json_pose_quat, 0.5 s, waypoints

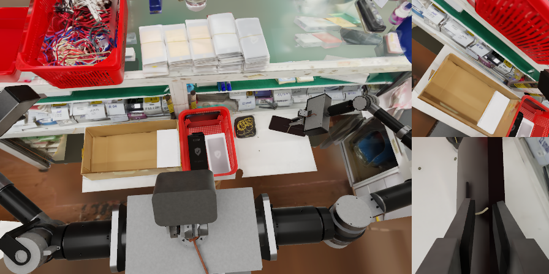R 434 -428 132, 16 54 -82, 95 -31 -2, 10. L 360 432 538, 57 -1 -82, 50 -79 35, 82. Camera -33 -34 1250, 36 -2 -93, -7 -100 -1
{"right": {"position": [0.434, -0.428, 0.132], "rotation": [0.183, -0.775, -0.557, -0.235], "gripper": 0.010}, "left": {"position": [0.360, 0.432, 0.538], "rotation": [0.101, 0.904, 0.308, 0.280], "gripper": 0.082}}

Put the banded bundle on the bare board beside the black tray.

{"right": {"position": [0.450, -0.425, 0.084], "rotation": [0.182, -0.774, -0.558, -0.237], "gripper": 0.000}}
